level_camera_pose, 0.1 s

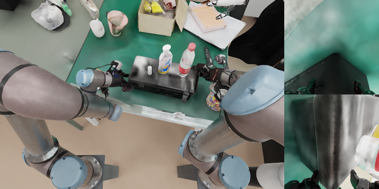R 280 795 500, -54 61 59, -64 -74 19, 62. L -80 842 469, 61 71 35, -50 1 86, 74. Camera 911, -2 91 41, 100 2 0
R570699375446561559436426519062 L480711367561571535450501586074

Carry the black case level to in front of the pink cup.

R570699375446561559436426519063 L480711367561571535450501586034
